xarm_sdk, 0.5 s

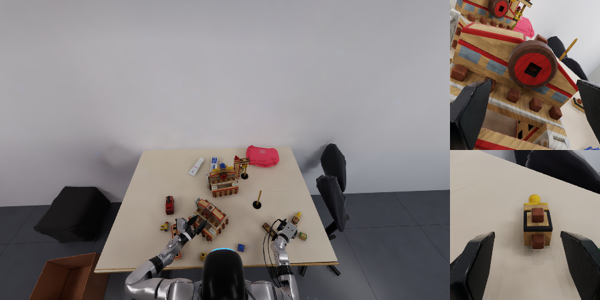R 323 -359 52, 76 -60 -24, -62 -78 -5, 55. L 303 115 130, 78 -62 -1, -54 -68 50, 72. Camera -61 -8 1004, 70 1 -72, 2 -100 1
right.set_servo_cartesian([322.8, -359.3, 51.6, -169.3, -75.9, -49.1])
right.set_gripper_position(567)
left.set_servo_cartesian([302.5, 114.8, 130.1, 90.6, -59.8, 50.9])
left.set_gripper_position(744)

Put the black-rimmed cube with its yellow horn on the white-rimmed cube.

right.set_servo_cartesian([325.9, -368.6, 36.8, -178.7, -74.2, -42.6])
right.set_gripper_position(579)
left.set_gripper_position(749)
